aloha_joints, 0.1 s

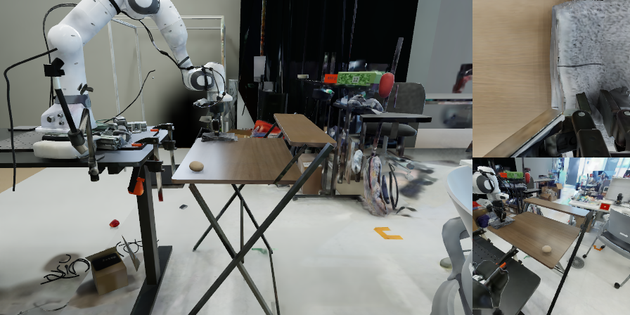R joints 32 47 -4 -107 4 154 26, 543 297 32, 0 0 -100, 0 100 0, 16. Camera 697 -1203 357, -4 96 -28, 100 4 0
[0.565, 0.826, -0.067, -1.865, 0.067, 2.686, 0.458, 0.18]

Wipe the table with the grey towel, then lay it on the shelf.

[0.545, 0.775, -0.047, -1.885, 0.077, 2.671, 0.442, 0.00]
